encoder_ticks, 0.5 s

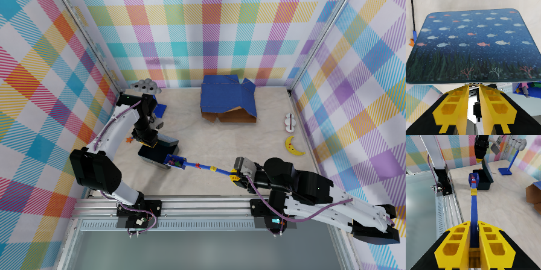R joints 68 30 43 -45 -2 -3, 82 -102 233, 31 80 -52, 94 -35 2, 11. L joints -13 93 87 -91 -1 9, 246 251 172, -12 6 -99, -39 -92 0, 16. Camera -109 0 850, 51 1 -86, 0 -100 -2
2818,2384,2535,1538,2027,2019,11,1903,3107,3033,1012,2031,2154,16

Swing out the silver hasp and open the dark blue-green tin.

2849,2383,2514,1565,2060,2042,0,1903,3107,3033,1012,2031,2154,12
